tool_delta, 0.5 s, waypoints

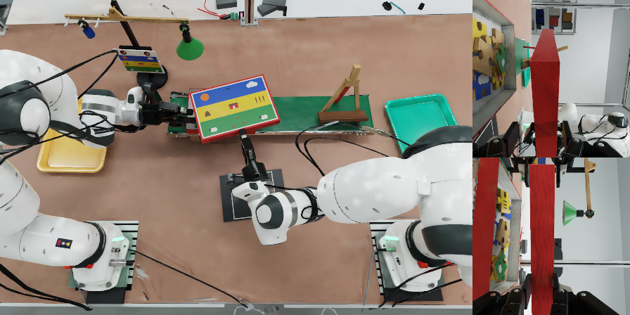R -5 843 369, -26 0 96, 0 -100 0, 28. L -176 850 441, 100 -1 -8, -1 -100 1, 55. Camera 1042, -3 95 32, 100 3 0

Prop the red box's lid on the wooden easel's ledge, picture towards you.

R501501501500499500472 L499509519501501502499
